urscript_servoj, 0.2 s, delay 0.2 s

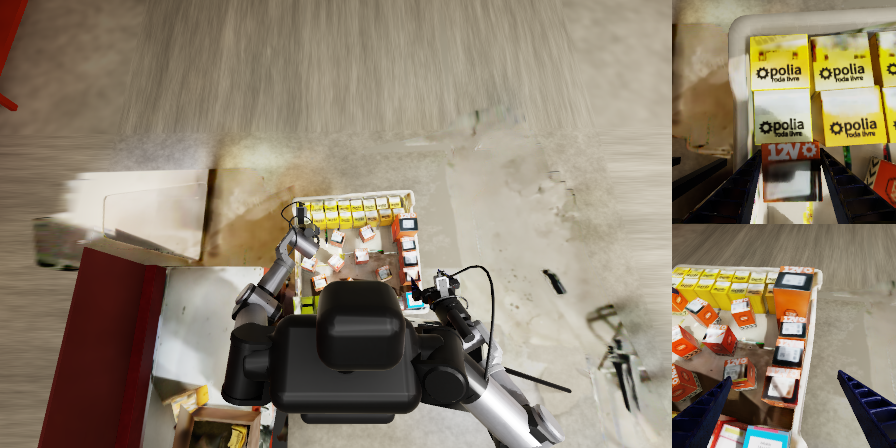R joints 49 -55 3 -133 -18 9 -68, 244 -304 257, 78 24 -57, 28 -96 -3, 103. L joints -33 17 -30 -67 7 57 48, 478 158 90, 50 3 -87, 6 -100 0, 59. Camera 71 9 1450, 30 1 -95, 0 -100 -1
servoj([0.8492, -0.9592, 0.0489, -2.3136, -0.3170, 0.1615, -1.1862]) # right
rq_move(0) # right
servoj([-0.5801, 0.2942, -0.5306, -1.1679, 0.1258, 0.9969, 0.8446]) # left
rq_move(110) # left

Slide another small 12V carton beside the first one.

servoj([-0.5820, 0.3472, -0.6031, -1.3594, 0.1845, 1.1249, 0.8409]) # left
rq_move(108) # left
